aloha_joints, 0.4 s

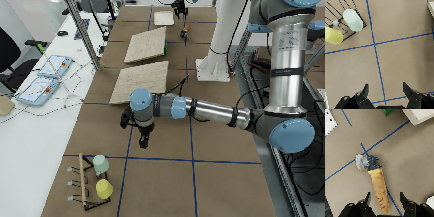R joints 53 -120 118 -58 137 -12, 234 -592 139, -20 16 -97, 82 -51 -26, 78. L joints -89 -86 -105 -82 -136 7, 463 775 254, -1 0 -100, -17 -99 0, 87. Camera 374 1121 1000, 3 -57 -82, -100 -3 -1
[-1.554, -1.500, -1.826, -1.423, -2.367, 0.116, 0.99, 0.923, -2.097, 2.061, -1.020, 2.398, -0.209, 0.89]

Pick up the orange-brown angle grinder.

[-1.554, -1.500, -1.826, -1.423, -2.367, 0.116, 0.99, 0.850, -2.084, 2.031, -0.970, 2.383, -0.263, 0.89]
